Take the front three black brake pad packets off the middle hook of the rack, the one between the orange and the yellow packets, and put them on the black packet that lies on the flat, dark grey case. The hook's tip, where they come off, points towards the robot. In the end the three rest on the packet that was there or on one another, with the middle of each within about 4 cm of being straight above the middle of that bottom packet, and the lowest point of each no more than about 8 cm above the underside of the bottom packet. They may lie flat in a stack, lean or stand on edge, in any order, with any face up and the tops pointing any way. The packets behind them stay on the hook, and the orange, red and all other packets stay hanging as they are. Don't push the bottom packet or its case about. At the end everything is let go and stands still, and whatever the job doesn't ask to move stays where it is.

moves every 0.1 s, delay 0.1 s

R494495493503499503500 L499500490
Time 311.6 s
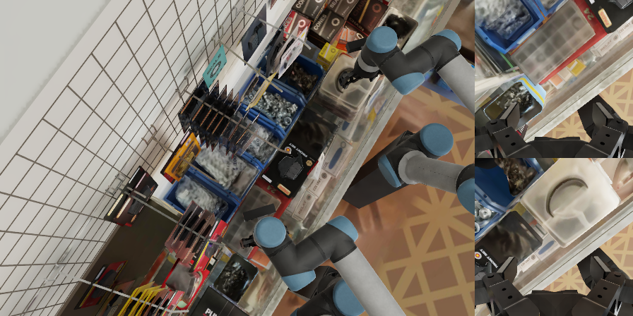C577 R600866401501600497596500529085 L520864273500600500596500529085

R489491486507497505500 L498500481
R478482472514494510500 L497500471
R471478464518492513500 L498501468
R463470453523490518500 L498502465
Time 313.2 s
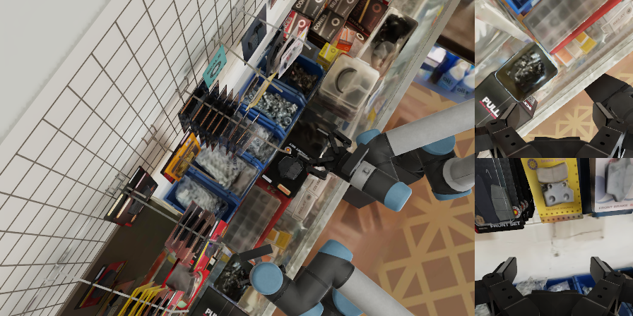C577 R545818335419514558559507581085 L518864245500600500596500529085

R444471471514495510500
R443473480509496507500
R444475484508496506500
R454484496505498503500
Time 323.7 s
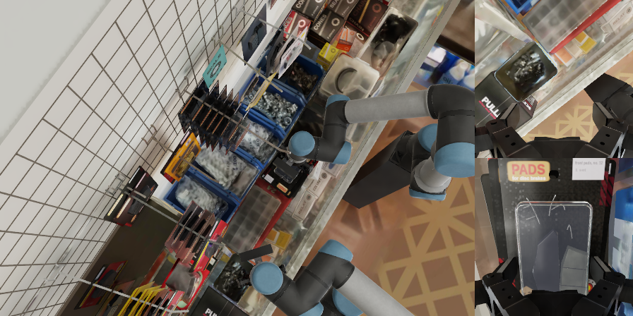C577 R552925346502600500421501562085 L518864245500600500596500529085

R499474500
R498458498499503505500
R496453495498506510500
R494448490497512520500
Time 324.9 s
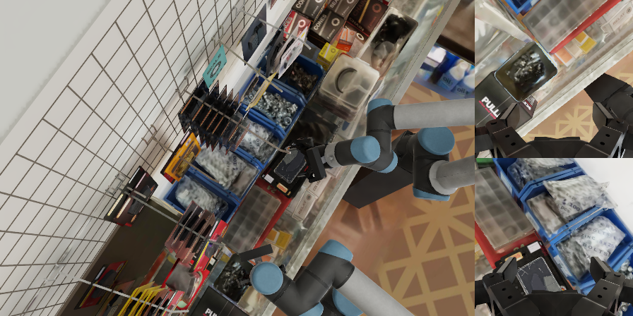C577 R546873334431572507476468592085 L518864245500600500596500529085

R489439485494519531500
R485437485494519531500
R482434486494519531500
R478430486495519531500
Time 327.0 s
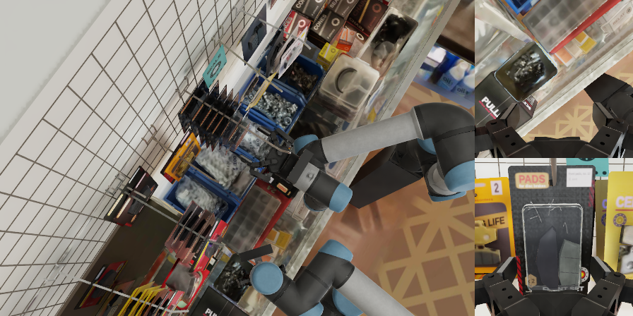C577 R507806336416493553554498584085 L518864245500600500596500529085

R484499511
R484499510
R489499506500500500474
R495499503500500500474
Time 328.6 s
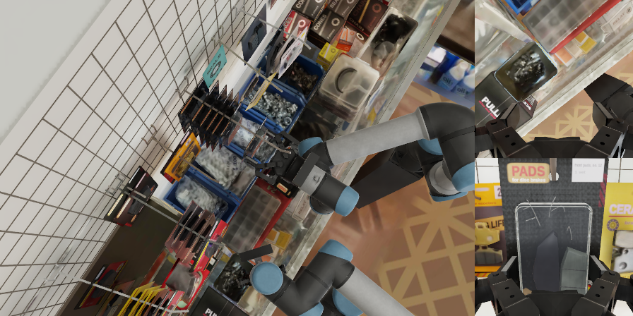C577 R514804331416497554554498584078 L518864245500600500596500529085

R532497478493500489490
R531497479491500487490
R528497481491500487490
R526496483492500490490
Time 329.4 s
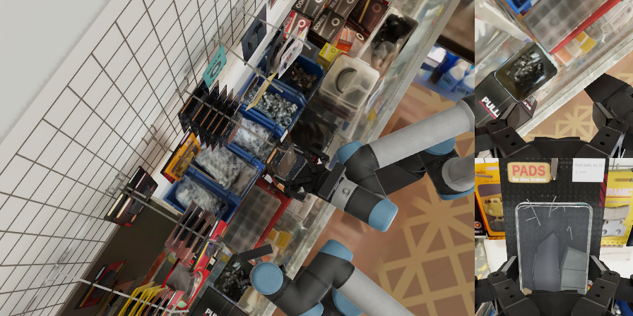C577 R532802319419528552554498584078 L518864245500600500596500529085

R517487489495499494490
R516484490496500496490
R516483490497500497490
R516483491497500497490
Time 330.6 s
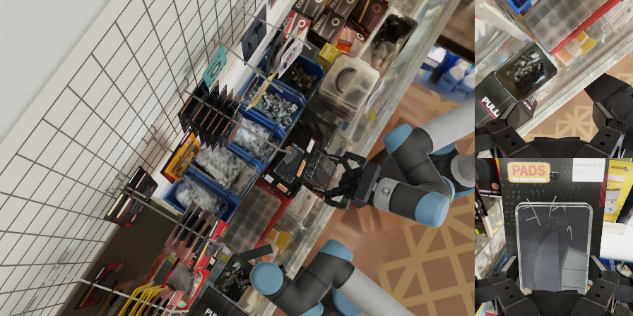C577 R556797311425554537538490592078 L518864245500600500596500529085

R508584526504474476490
R508579525504475477490
R506576525504476477490
R504575525504476478490
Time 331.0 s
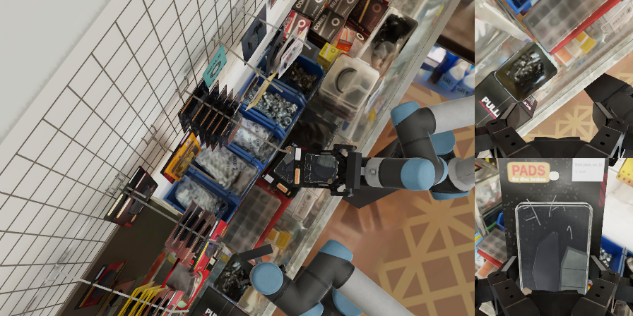C577 R560829321437576516498478598078 L518864245500600500596500529085

R499574526504476477490
R496573526504475477490
R491572527504475476490
R490572527504475477490
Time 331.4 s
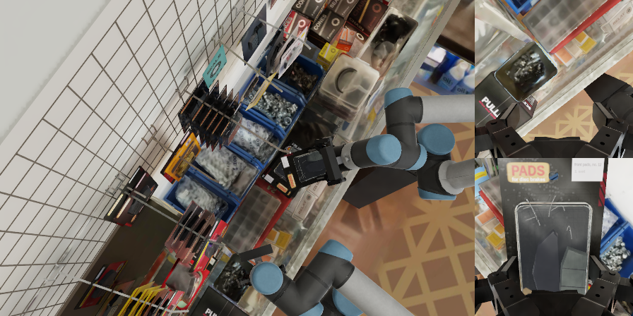C577 R559856330459591503462479590078 L518864245500600500596500529085

R489572528504476477490
R491572528504476477490
R491571526504477477490
R491570525503477479490
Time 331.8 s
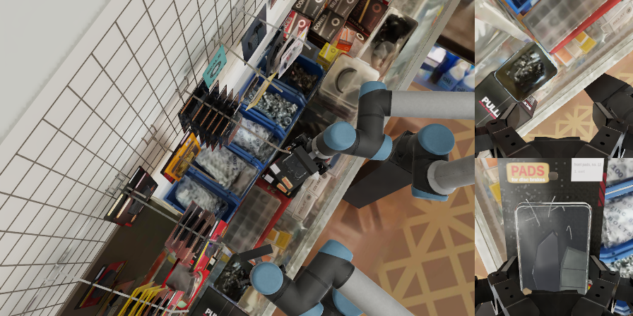C577 R555882340487599500432491573078 L518864245500600500596500529085

R492568519502484485490
R494567514502489490490
R496562506501497497490
R497558502500500500490
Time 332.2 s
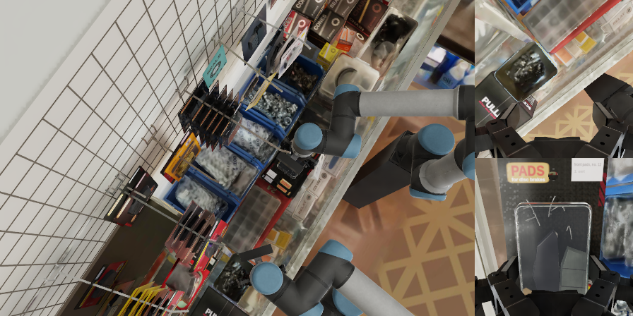C577 R552906346502600502420500561078 L518864245500600500596500529085

R499544499
R500533499
R501519500
R501512500
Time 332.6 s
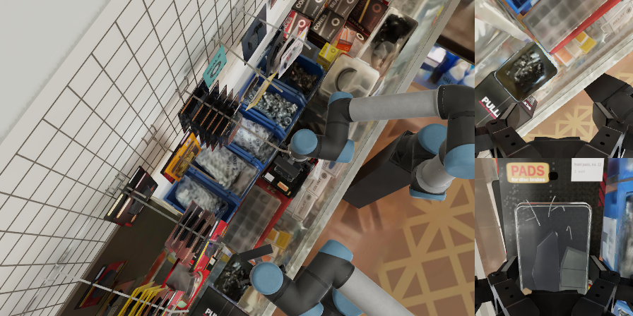C577 R552918346500600501421500562078 L518864245500600500596500529085

R501505500
R501503500
hold
hold
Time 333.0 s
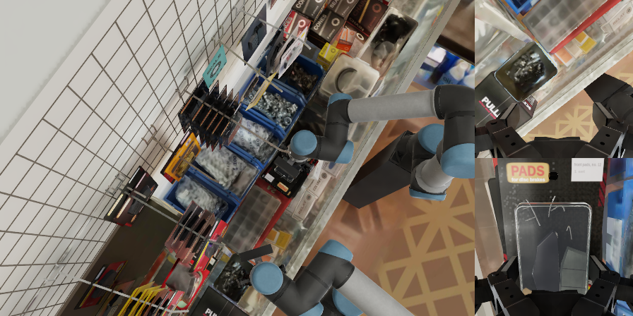C577 R552920346500600501421500562078 L518864245500600500596500529085

hold
R500500500500500500514
R500500500500500500507
R500500500500500500507
R500499500
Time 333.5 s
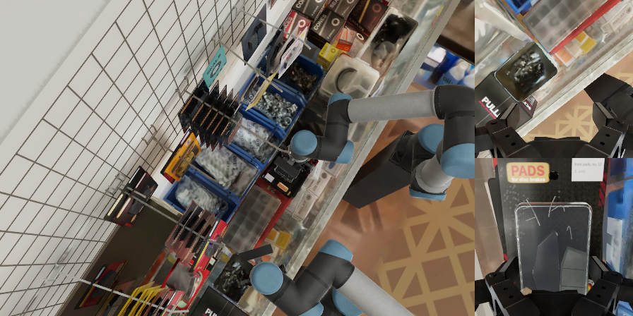C577 R552920346500600501421500562085 L518864245500600500596500529085

R500486500
R500473500
R498458497499504506500
R496452494498507511500
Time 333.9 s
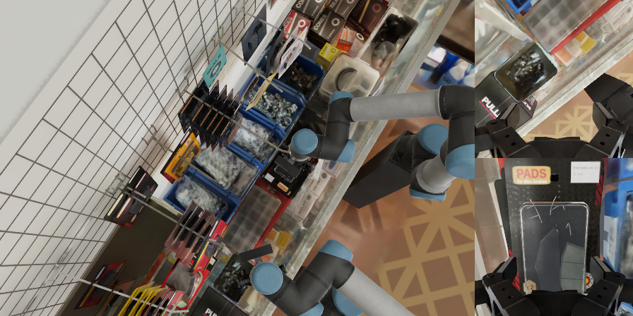C577 R552913345500600501422499563085 L518864245500600500596500529085

R494448489497513521500
R493447487496516526500
R492445484495519531500
R492443483494519532500
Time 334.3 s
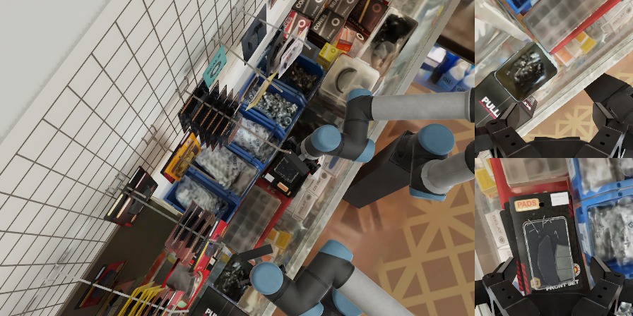C577 R550894341470595499438481576085 L518864245500600500596500529085

R492443482494520532500
R493443483494520532500
R493443483495520532500
R493443483495520532500
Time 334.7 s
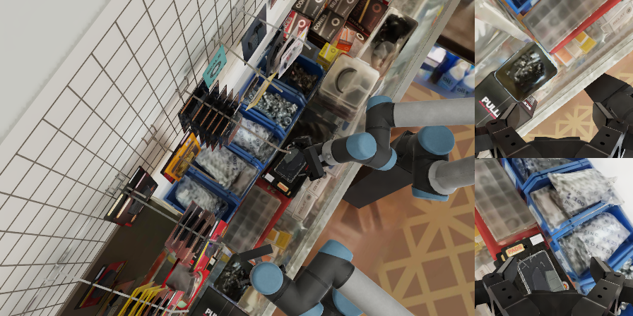C577 R547874335435576505471468590085 L518864245500600500596500529085

R490440483494520532500
R488438484494519532500
R483435485494519532500
R479432485495519532500
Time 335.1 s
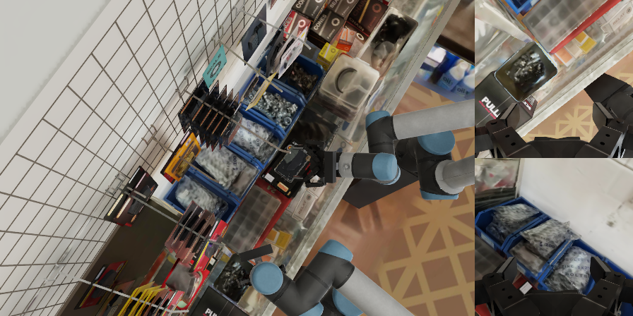C577 R542852330413545521507470595085 L518864245500600500596500529085

R475429486494520532500
R474428486494520532500
R473429488494519531500
R472431489495518530500
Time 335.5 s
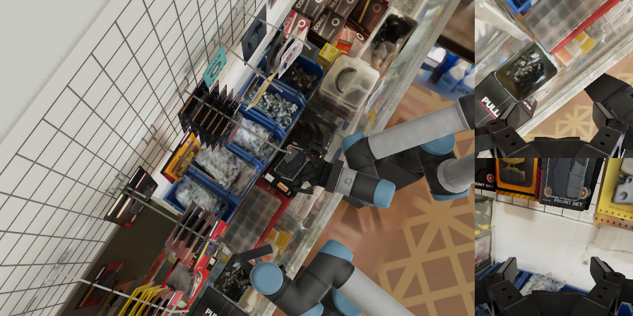C577 R533826326410510542540487591085 L518864245500600500596500529085

R463444503496513521500
R454457515497508513500
R450472526499503505500
R452479527
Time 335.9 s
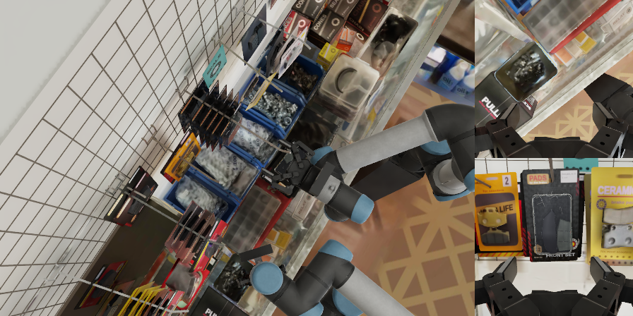C577 R517809330415494553553500585085 L518864245500600500596500529085

R461489524
R467493520
R482497511
R492497505
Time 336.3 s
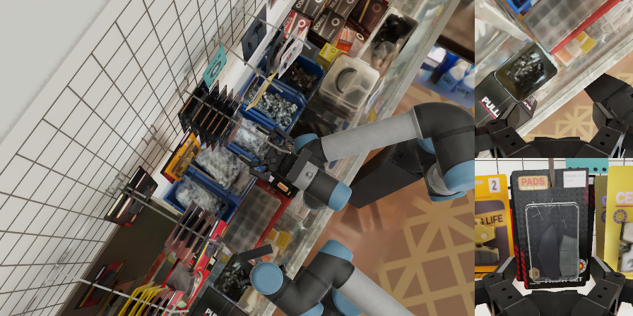C577 R505807337415494553553500585085 L518864245500600500596500529085

hold
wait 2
R492498505502499499500
R484498511504499498500
R480499513504499498500
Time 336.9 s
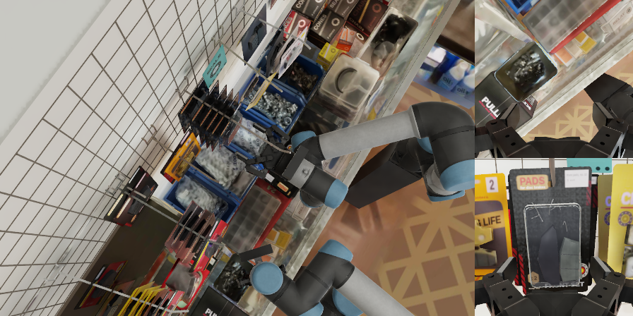C577 R504806338415494552553498585085 L518864245500600500596500529085

R482499511
R484499510
R484499510
R489500507500500500474
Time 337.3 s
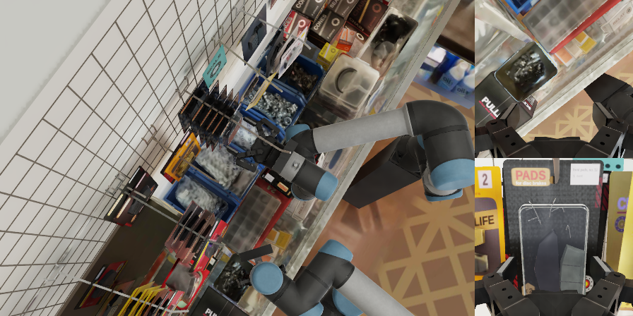C577 R497806343415494552552495585085 L518864245500600500596500529085

R494500503500500500474
R499500501500500500475
R499500500500500500482
R499501500500500500482
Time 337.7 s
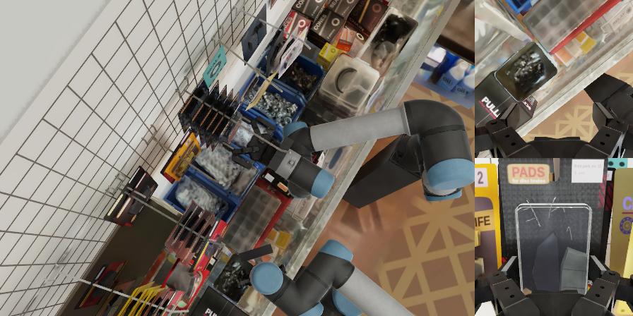C577 R495806344415493552552495585078 L518864245500600500596500529085

R499501500500500500482
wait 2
R516496492
R532492484
R542493476499500499490
R539496474
R537497474499500498490
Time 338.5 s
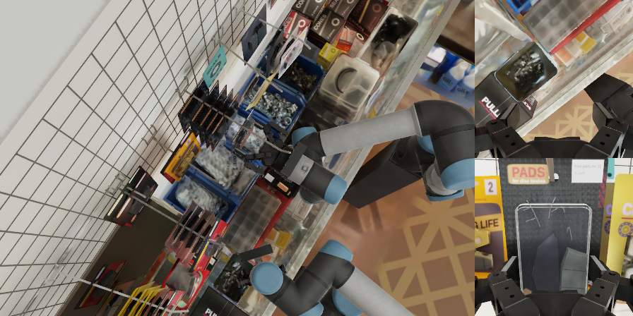C577 R505804338415494552552495585078 L518864245500600500596500529085

R536496475499500498490
R535496476496500494490
R534497477493500492490
R533496478491500488490
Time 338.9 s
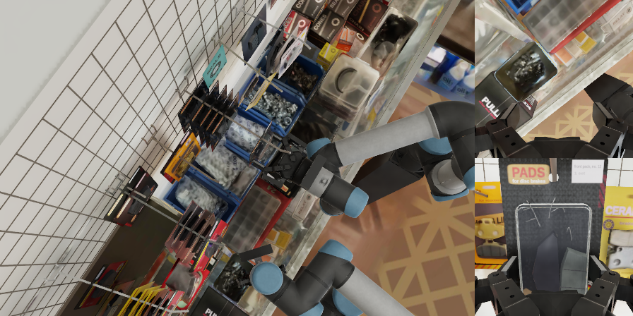C577 R517803329415501552552495585078 L518864245500600500596500529085

R532496479491500487490
R528496482492499488490
R525496484493500490490
R522495486494500492490
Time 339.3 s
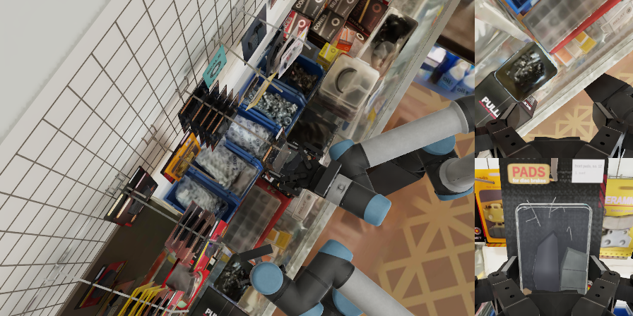C577 R528802322417521551551496586078 L518864245500600500596500529085

R521494486494500492490
R519491488494499494490
R518487489495500494490
R517484490496500495490
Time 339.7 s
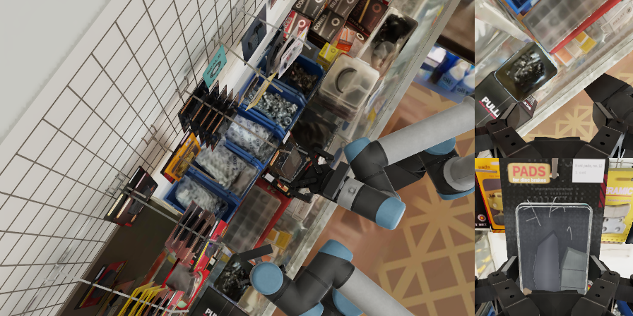C577 R535800318419533549551497586078 L518864245500600500596500529085

R517483490497500496490
R517483490497499497490
R517482490497500497490
R521481489497499496490
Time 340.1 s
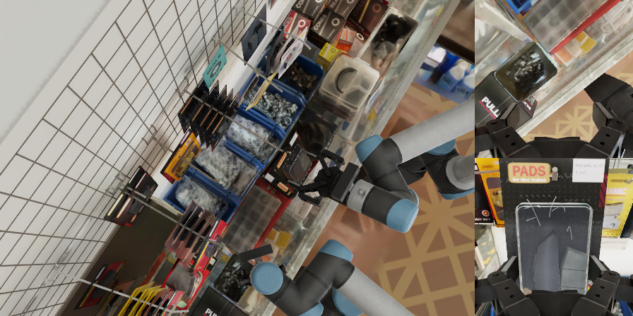C577 R540795314421539548551497586078 L518864245500600500596500529085

R525481488497498495490
R533491491499493491490
R539500495500489489490
R538528504502482483490
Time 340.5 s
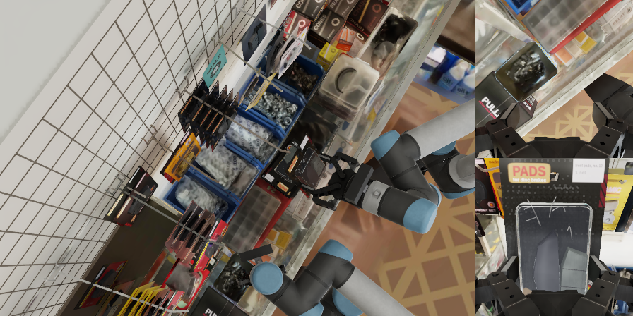C577 R549792311423547543547495588078 L518864245500600500596500529085

R534550511503477479490
R521574521505474476490
R512582525505474476490
R505584527504475477490
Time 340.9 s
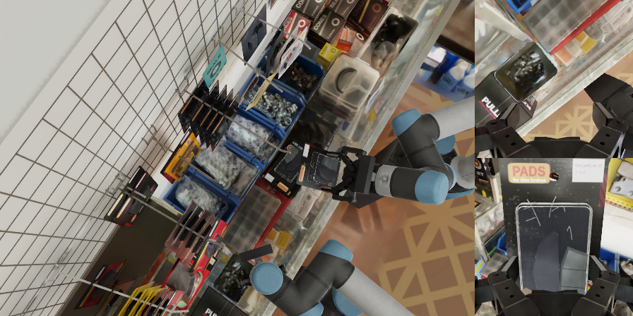C577 R559816317430568522512481597078 L518864245500600500596500529085

R506580525504475477490
R503575526504475477490
R499573527505475476490
R493571528504475475490
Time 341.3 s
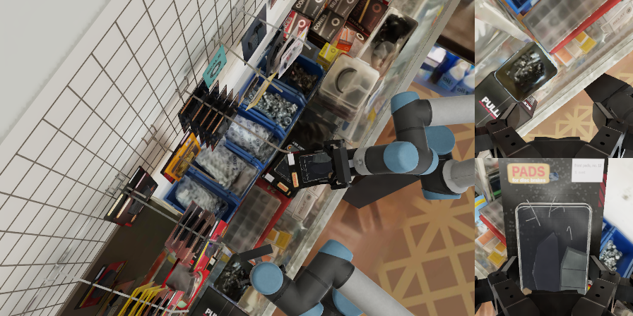C577 R560841325446584508479478595078 L518864245500600500596500529085

R490570528504475475490
R489570529504475476490
R489569529504475476490
R489569527504475477490
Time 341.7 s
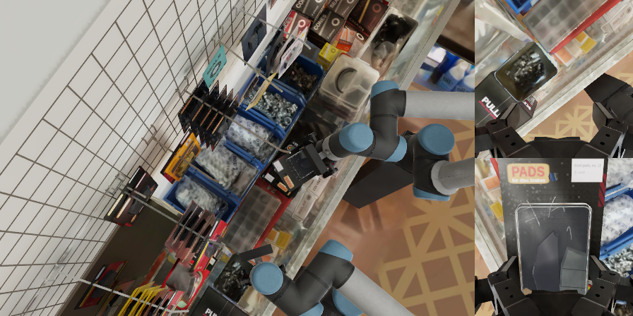C577 R556870337477597499441486580078 L518864245500600500596500529085

R490568526504476477490
R492568521503482483490
R493568517502487488490
R495564508501495496490
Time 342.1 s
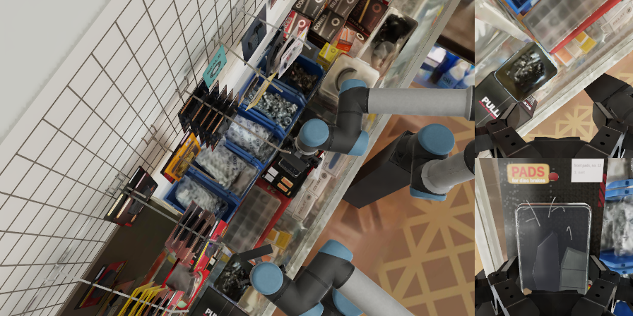C577 R553895345500600500422500562078 L518864245500600500596500529085

R497561503500499500490
R499546499
R500535499
R501519500
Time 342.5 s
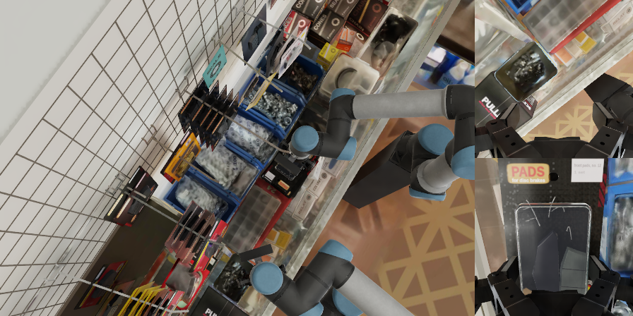C577 R552912346500600500421500562078 L518864245500600500596500529085

R502513500
R501505499
R501502499
hold
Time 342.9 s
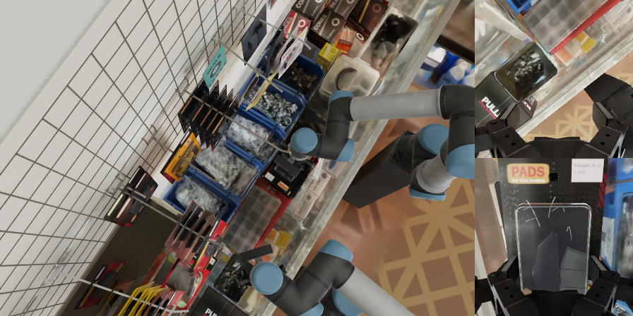C577 R552916346500600500421500562078 L518864245500600500596500529085

hold
R501500500500501500514
R501500500500501500507
R501499500500500500507
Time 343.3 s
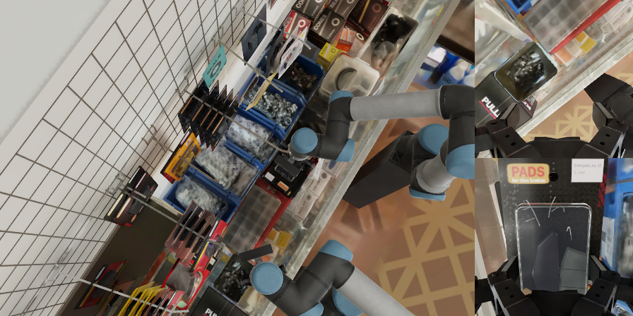C577 R552916346500600500422500562079 L518864245500600500596500529085

hold
R501486499
R502475498
R503454497
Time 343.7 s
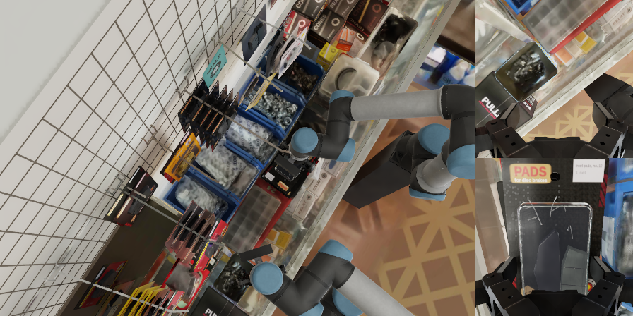C577 R553912345501600500421501562085 L518864245500600500596500529085

R504443497
R504443497
R503454497
R501475498
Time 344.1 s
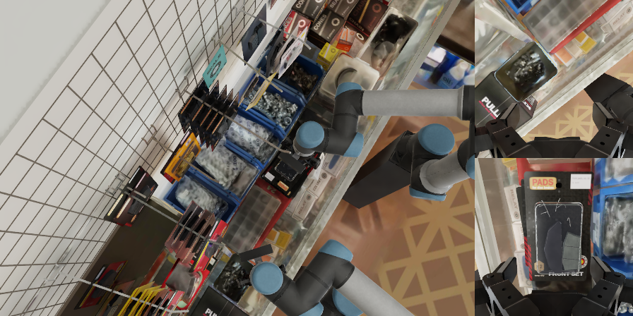C577 R554894344501600500422501562085 L518864245500600500596500529085

R499488499
R499498499
R499498499
hold
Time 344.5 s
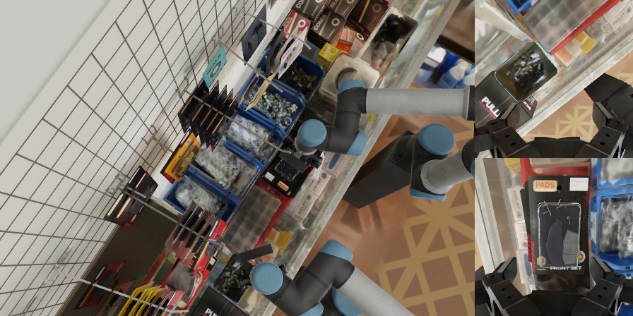C577 R554891344501600500421500562085 L518864245500600500596500529085

hold
hold
hold
hold
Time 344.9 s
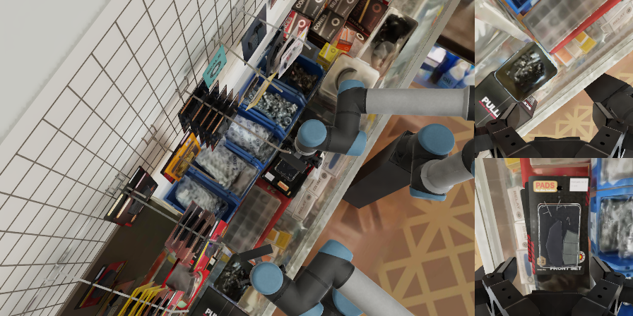C577 R554891344501600500421500562085 L518864245500600500596500529085

hold
hold
hold
hold
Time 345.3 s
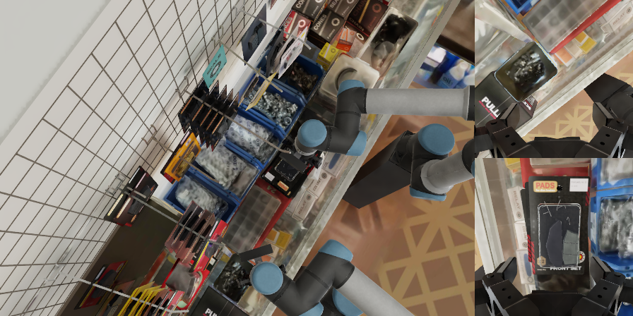C577 R554891344500600500421500562085 L518864245500600500596500529085

hold
hold
hold
hold
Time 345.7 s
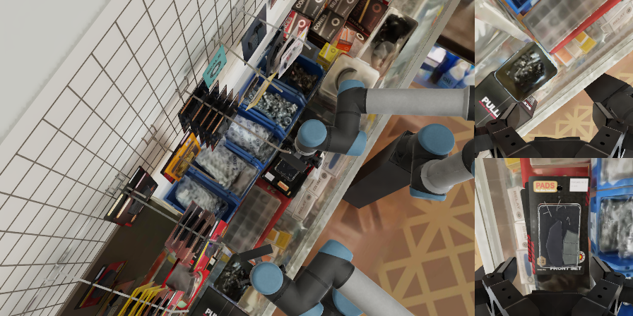C577 R554891344500600500421500562085 L518864245500600500596500529085

done
